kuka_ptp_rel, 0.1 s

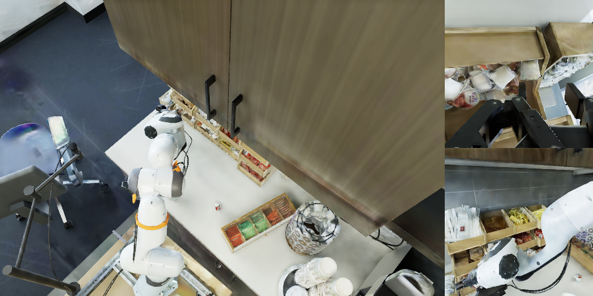R joints 32 37 3 -90 -100 171 121, 645 520 104, 72 36 -60, -25 93 26, 48. Camera -15 -375 1722, 35 29 -89, 64 -77 0

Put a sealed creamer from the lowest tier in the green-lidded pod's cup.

PTP_REL {A1 0.04, A2 -0.07, A3 -0.06, A4 -0.05, A5 -0.10, A6 0.02, A7 0.13}
GRIP(48.6)
